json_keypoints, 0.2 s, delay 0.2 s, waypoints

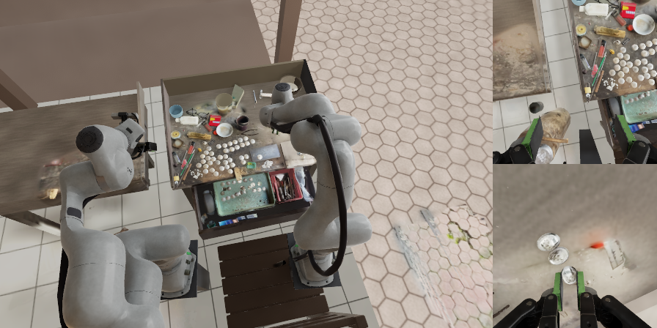R 644 -222 13, 0 0 -100, -41 -91 0, 20. L 344 360 384, 46 0 -89, 0 -100 0, 88. Camera -196 -5 1238, 47 -3 -88, -7 -100 0
{"right": {"points": [643.9, -221.5, 132.9, 652.4, -203.7, 12.9, 636.3, -239.7, 12.9]}, "left": {"points": [288.8, 359.6, 491.0, 343.8, 305.9, 384.3, 343.6, 413.5, 384.3]}}

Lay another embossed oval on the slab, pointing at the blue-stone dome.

{"right": {"points": [643.9, -220.6, 166.8, 647.4, -212.0, 46.8, 639.0, -230.2, 46.9]}}
